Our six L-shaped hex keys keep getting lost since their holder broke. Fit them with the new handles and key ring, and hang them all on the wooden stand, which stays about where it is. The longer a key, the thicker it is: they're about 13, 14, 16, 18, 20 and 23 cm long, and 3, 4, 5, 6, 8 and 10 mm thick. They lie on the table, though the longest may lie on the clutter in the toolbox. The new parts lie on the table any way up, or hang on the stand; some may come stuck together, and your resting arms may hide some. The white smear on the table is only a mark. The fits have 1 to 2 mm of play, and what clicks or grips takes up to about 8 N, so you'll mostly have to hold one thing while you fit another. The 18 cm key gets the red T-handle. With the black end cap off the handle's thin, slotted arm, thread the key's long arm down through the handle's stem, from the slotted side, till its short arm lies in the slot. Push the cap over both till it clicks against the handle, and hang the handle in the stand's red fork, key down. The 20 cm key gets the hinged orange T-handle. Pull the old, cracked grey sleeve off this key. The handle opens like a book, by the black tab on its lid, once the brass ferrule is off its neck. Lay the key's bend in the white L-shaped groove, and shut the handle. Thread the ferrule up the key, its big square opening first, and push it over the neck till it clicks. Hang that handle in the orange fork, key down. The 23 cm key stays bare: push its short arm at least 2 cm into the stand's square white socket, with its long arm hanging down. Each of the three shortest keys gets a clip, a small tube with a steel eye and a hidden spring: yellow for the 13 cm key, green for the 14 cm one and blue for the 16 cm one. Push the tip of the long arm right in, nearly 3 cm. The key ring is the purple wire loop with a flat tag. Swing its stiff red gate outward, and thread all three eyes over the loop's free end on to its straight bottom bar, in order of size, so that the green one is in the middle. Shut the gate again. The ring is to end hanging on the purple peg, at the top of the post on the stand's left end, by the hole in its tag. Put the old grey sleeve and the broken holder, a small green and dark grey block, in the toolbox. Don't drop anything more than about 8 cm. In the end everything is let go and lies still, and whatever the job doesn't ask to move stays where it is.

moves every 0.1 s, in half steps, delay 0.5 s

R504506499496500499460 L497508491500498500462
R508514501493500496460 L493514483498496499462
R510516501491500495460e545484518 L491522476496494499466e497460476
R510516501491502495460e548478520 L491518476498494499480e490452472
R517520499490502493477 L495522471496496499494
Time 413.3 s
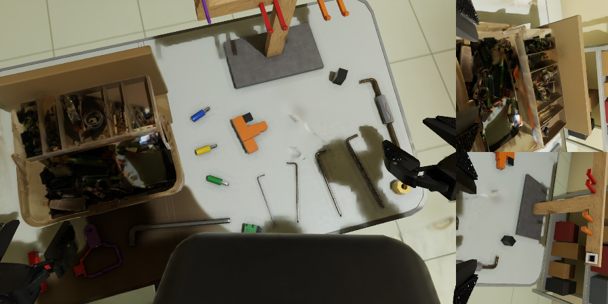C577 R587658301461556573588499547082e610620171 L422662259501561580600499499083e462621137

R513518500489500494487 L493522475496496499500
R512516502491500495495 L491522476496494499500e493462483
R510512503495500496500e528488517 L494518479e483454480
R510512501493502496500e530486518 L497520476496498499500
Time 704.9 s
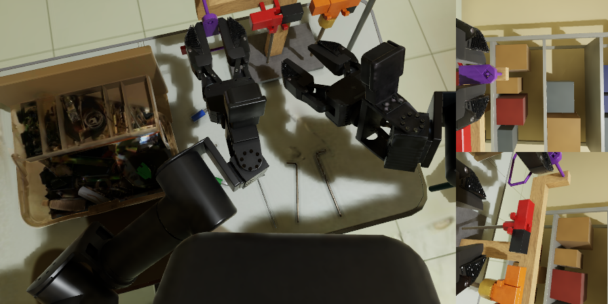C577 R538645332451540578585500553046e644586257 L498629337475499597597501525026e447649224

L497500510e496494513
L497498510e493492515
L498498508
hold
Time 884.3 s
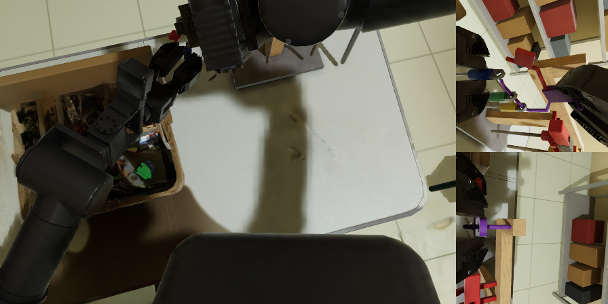C577 R497631341490580559596493526026e585553296 L486659340546534582585510449015e421640211

L511498499
L511504499
L506504500
L503504503
L505504504
L504504501
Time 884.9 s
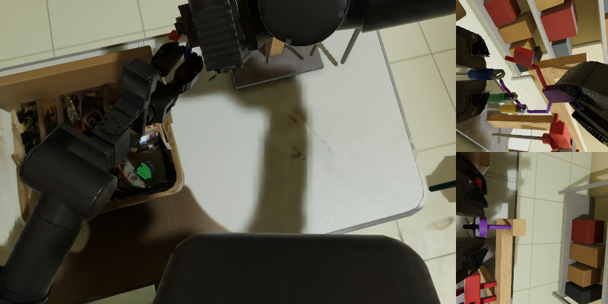C577 R497631341490580559596493526026e585553296 L486659340542534584587512451015e422640211

L504504501
L508504502
L508502502
L508502502501500498490
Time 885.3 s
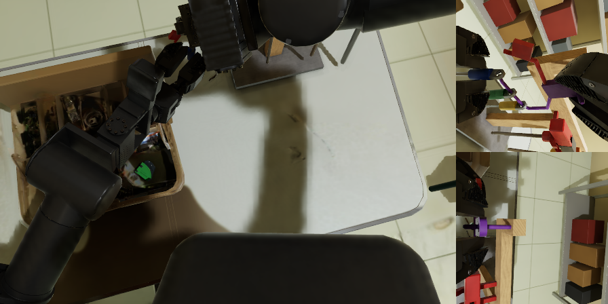C577 R497631341490580559596493526026e585553296 L488659340542534584587512452015e423641211

L508502502501500496490
L510504503500500494490
L508504502
L508504502502500494490
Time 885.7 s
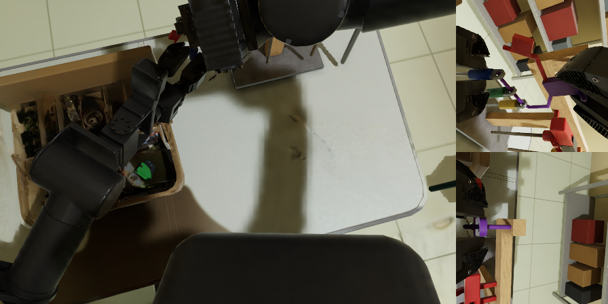C577 R497631341490580559596493526026e585553296 L489660340542535584587512452015e424641212

L510502503502500492490
L510502501502498492490
L508502501500498494490
L508502502501500492490
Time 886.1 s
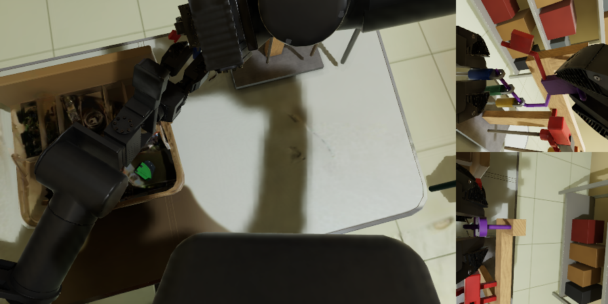C577 R497631341490580559596493526026e585553296 L491660341543533584587510451015e425642212

L508500502503500490490
L508500502503498490490
L508502502501500492490
hold
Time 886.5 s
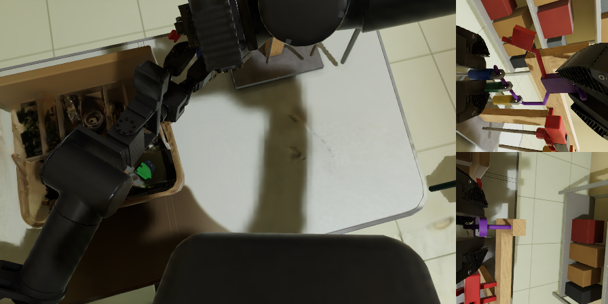C577 R497631341490580559596493526026e585553296 L493660342544530585587507452015e427643211

hold
hold
hold
hold
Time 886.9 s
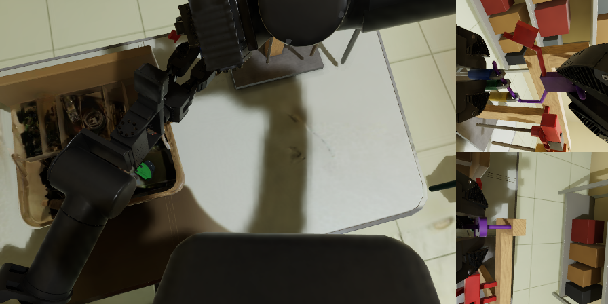C577 R497631341490580559596493526026e585553296 L495660342547525585587502451015e429645210

hold
hold
hold
hold
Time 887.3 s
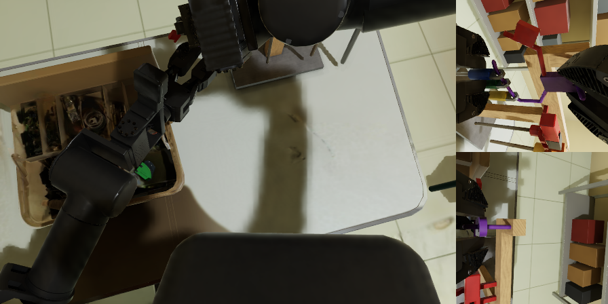C577 R497631341490580559596493526026e585553296 L495660342547525585587501451015e429645210

L500500500500500500514
L500500500500500500510
L500500500500500500508
hold
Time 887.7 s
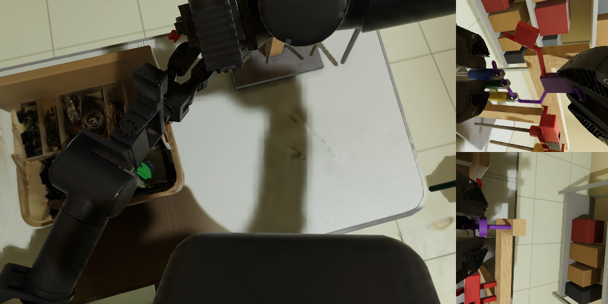C577 R497631341490580559596493526026e585553296 L495660342547525585587501451015e429645210

hold
hold
hold
L495496490
L490494480
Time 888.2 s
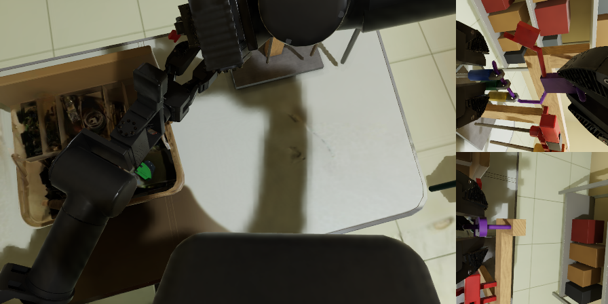C577 R497631341490580559596493526026e585553296 L495660342547525585587501451023e429645210

L486496479
L486498477
L488498473
L489500475
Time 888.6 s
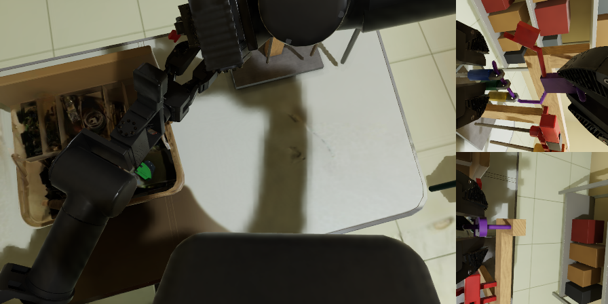C577 R497631341490580559596493526026e585553296 L495660342547525585587501451023e429645210

L493500475
L498498472
L501498469
L501500471
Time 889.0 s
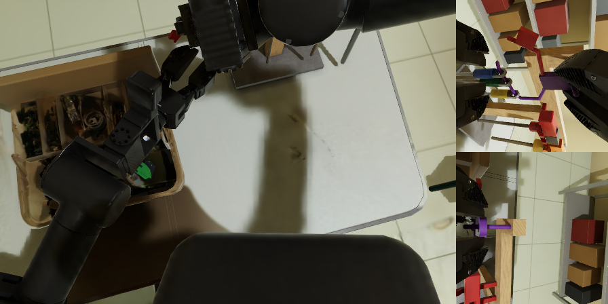C577 R497631341490580559596493526026e585553296 L493659338547525585587501451023e426644206

L495492475504492508514
L493486477508484515514
L496480486511478518511
L495480496512476521500e528518492
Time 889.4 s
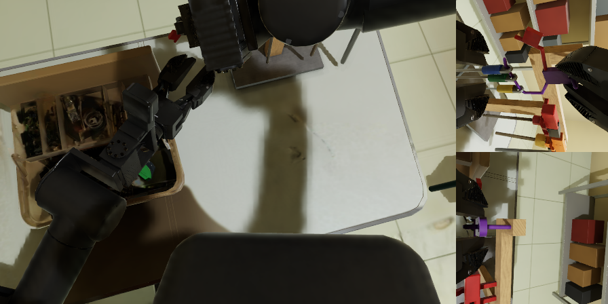C577 R497631341490580559596493526026e585553296 L492658332547525585587501451023e424643202

L496474501514476521500
L495474503514474521500
L497476503512474523500
L499472504512474523500
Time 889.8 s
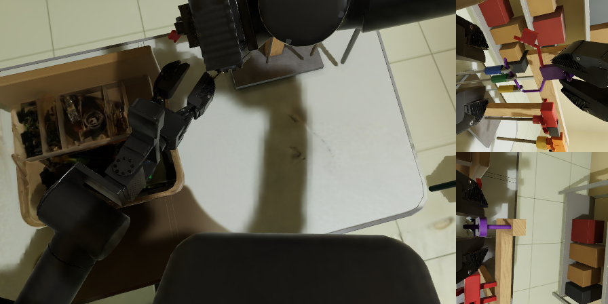C577 R497631341490580559596493526026e585553296 L490656329537524590591509460034e424643197

L499468504514476521500
L499470504514476521500
L496474505514474521500
L498474506514474523500
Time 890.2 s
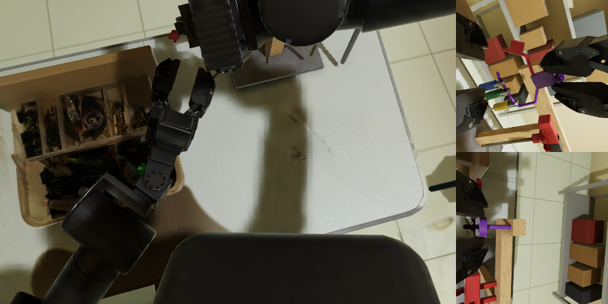C577 R497631341490580559596493526026e585553296 L487651329515519597594527480036e430646198

L498476506512474523500
L496472505514476523500
L501484504508486513500
L506496502
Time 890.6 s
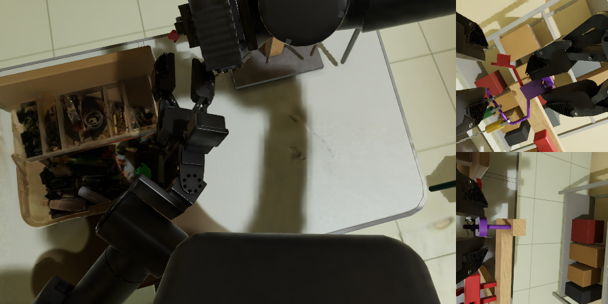C577 R497631341490580559596493526026e585553296 L485645330492510599590543503037e438650203

hold
hold
hold
hold
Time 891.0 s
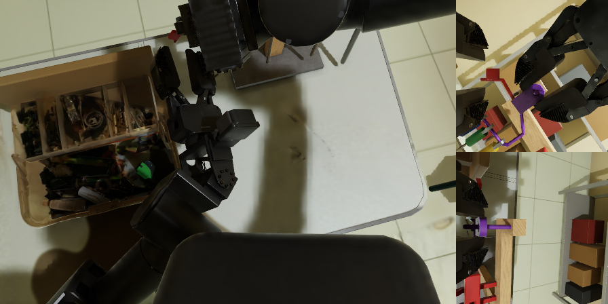C577 R497631341490580559596493526026e585553296 L483640331474499597581555522037e446652209

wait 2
L498500506
L496500511502502501500
L496500513
L492502512501500503500
L494502511
L494500511504500501500
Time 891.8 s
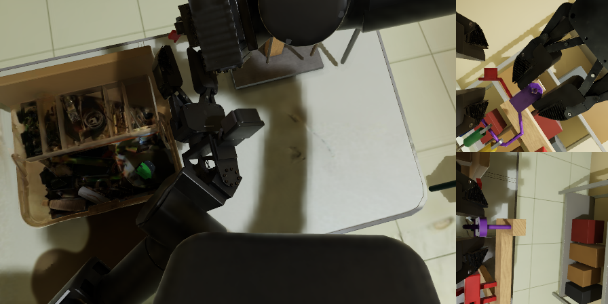C577 R497631341490580559596493526026e585553296 L483639331473498596580555524037e447652210

L494498511
L494500506
L494500506
L495500509e488494511
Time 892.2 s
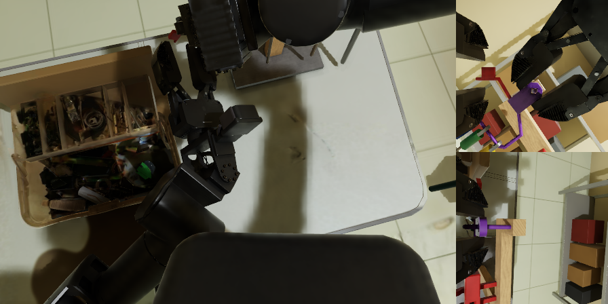C577 R497631341490580559596493526026e585553296 L483639333474497596579556524037e446652211

L494500511e489494513
L497498510
L498500508
L499500510
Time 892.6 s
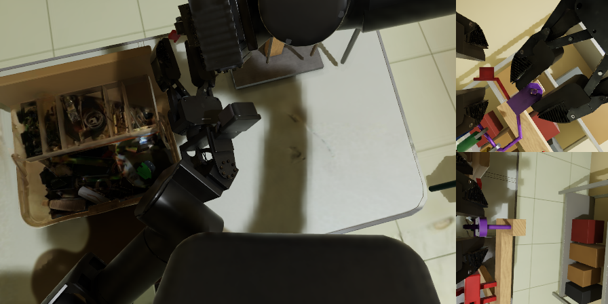C577 R497631341490580559596493526026e585553296 L482639335474495596579556524037e446651212

L496500511
L498500508500500500464
L499500502500500500464
L500500500500500500473
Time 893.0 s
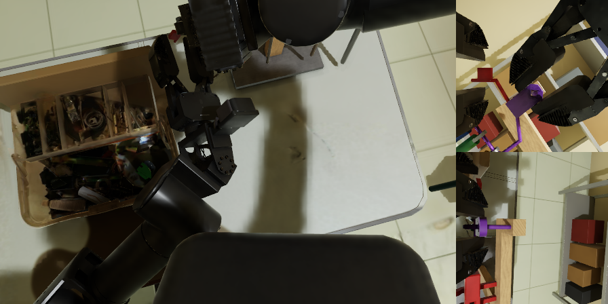C577 R497631341490580559596493526026e585553296 L482639337473495596579556525037e445651213

L500500500500500500482
L500500500500500500481
L500500500500500500481
hold
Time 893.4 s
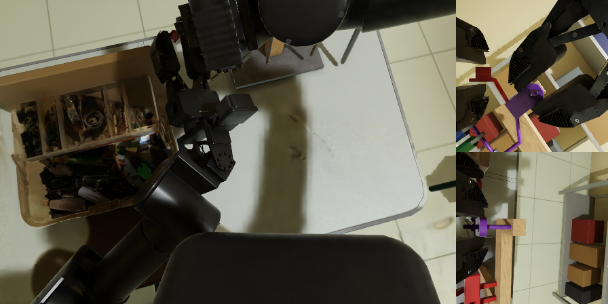C577 R497631341490580559596493526026e585553296 L481639338474495596579556525024e445651214

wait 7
L502506501504502487490
L502512501507502473490
L504516501508502467490
L504514501508502467490
L502508501504500480490
L502506501504500482490
L504508501507502479490
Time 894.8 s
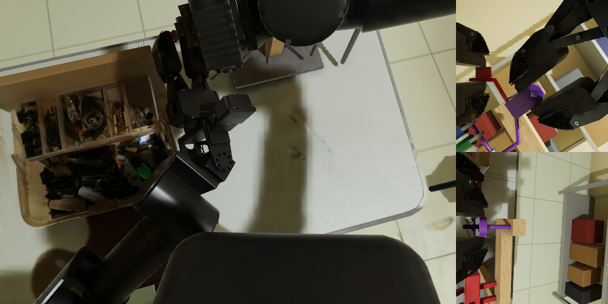C577 R497631341490580559596493526026e585553296 L481640338474495596582551525020e445651213

L504508501507502479490e497500497
L502508501504500480490e497500501
L504506501506500481490
L504506501506500481490
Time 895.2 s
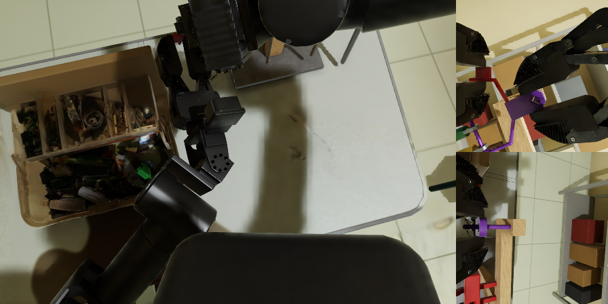C577 R497631341490580559596493526026e585553296 L482643339474495596590534526020e447652209

L501504503504500487490
L501504503505500485490
L504506501504502480490e497498503
L504506501504502480490e494498506
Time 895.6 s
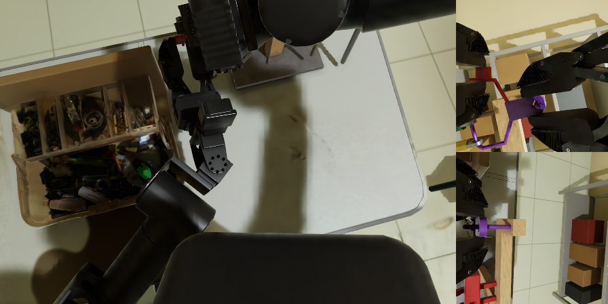C577 R497631341490580559596493526026e585553296 L483645339474495596594520526020e448653208

L501502503504500487490
L501502503504500487490
L503504503505500483490
L503504503507500479490
